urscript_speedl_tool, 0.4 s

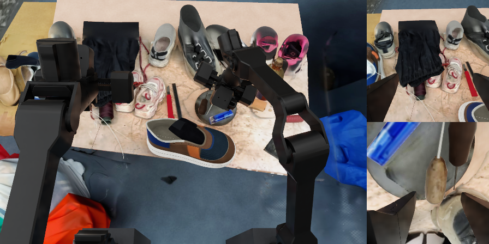R 126 748 486, -16 95 26, -91 -24 35, 51. L -186 514 366, 0 64 77, 100 2 -1, 85. Camera 803, 2 89 45, 100 -2 0

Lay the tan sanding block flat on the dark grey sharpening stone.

speedl(in_tool([-0.002, -0.001, -0.002, -0.01, -0.01, 0.00]), a=5) # right
rq_move(25) # right
speedl(in_tool([0.000, 0.000, 0.000, 0.00, 0.00, 0.00]), a=5) # left
rq_move(2) # left
